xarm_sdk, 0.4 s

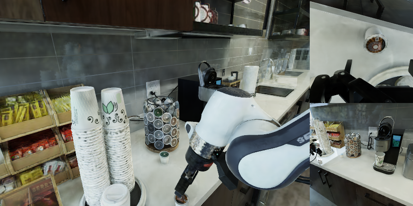R 446 235 106, 29 14 -94, -38 93 2, 88. Camera 160 516 524, 80 -51 -32, -55 -84 -4
arm.set_servo_cartesian([445.7, 234.8, 106.1, 178.5, 19.1, -158.3])
arm.set_gripper_position(850)

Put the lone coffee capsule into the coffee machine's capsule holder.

arm.set_servo_cartesian([447.9, 238.2, 92.9, 179.9, 20.9, -153.7])
